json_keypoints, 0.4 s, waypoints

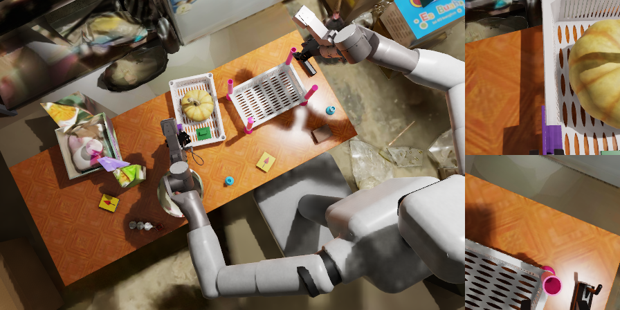R 578 -100 214, 44 17 -88, 37 -93 0, 39. L 549 406 69, 67 -18 -72, -26 -96 0, 12. Camera 280 312 1258, 8 -4 -100, -46 -89 0
{"right": {"points": [525.2, -121.2, 320.1, 567.1, -73.0, 214.4, 588.8, -127.7, 214.4]}, "left": {"points": [468.9, 427.9, 155.8, 545.1, 390.4, 69.5, 553.6, 421.6, 69.5]}}

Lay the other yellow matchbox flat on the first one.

{"right": {"points": [525.3, -121.2, 320.3, 567.5, -73.3, 214.6, 588.9, -127.3, 214.6]}, "left": {"points": [421.9, 457.3, 204.1, 506.8, 438.5, 119.9, 508.3, 470.2, 120.3]}}
